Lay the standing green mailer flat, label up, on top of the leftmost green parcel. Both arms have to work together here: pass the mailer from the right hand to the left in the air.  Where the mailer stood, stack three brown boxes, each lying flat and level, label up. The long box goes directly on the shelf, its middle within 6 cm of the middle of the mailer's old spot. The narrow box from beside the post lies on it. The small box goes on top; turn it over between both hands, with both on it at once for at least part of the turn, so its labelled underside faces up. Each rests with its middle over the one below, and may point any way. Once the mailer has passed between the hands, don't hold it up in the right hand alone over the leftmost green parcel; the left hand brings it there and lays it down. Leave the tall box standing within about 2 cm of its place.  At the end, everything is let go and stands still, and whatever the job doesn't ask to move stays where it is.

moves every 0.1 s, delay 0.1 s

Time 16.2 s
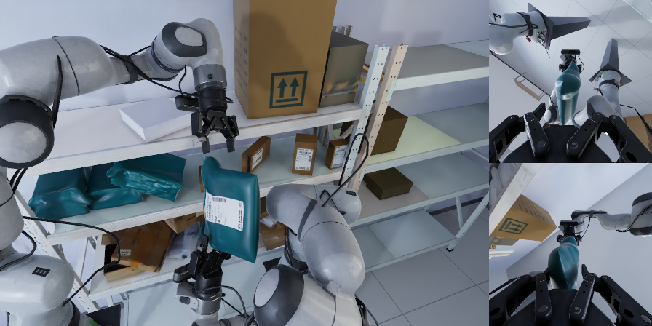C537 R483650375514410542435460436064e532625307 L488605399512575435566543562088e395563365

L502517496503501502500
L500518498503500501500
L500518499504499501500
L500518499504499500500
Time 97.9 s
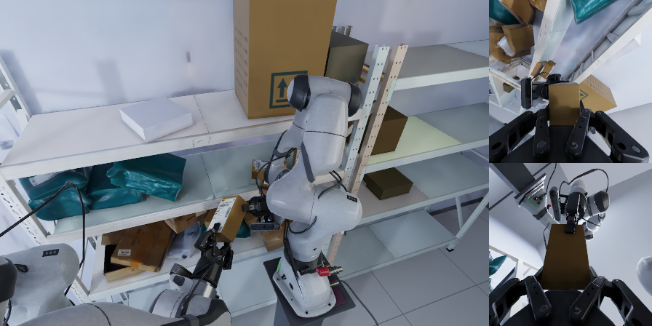C537 R492667410430453445571445457088e564584447 L487671395528486595441420506057e416584283

R515512516 L501500498
R522516520 L501500498
R526518522 L501500498
R528518522498502501500
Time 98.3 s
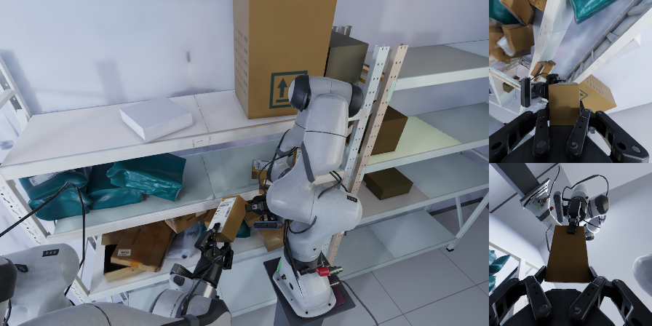C537 R496669413429456445570445455088e566584447 L488671395528486595440420506057e416584283

R529518522498503502500
R533516521500507504500 L498494511502499502490
R538514521502511505500 L495488524504497503490
R542510520505515507500 L496484537506496506490
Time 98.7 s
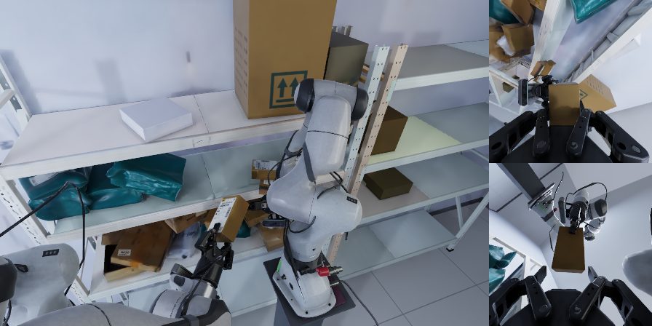C537 R504674419427457447567445451088e571587448 L488671395528485595440420505057e416585283

R545507518508517508500 L498483548507495508490
R542504516509516508500 L504486553506496510490
R537502513509515507500 L510490554505497511490
R528501510507511507500 L517496553503499512490e531523508
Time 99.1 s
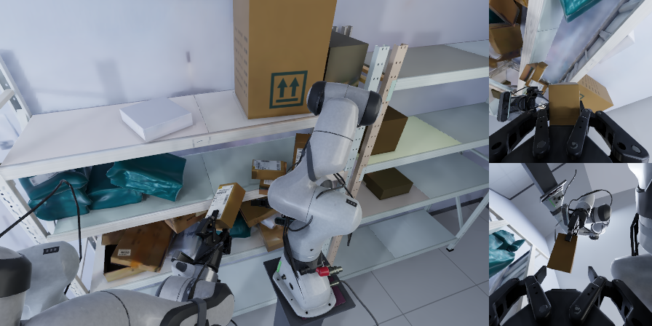C537 R517675425421458456560452437088e580589445 L486666407524480595444418497057e421586285

R521501506506508506500 L520501552501500513490e532525509
R515501503505506505500 L523504551501501514490
R512501502504504504500 L525505550501502514490
R511501501504504504500 L525507550500503514490
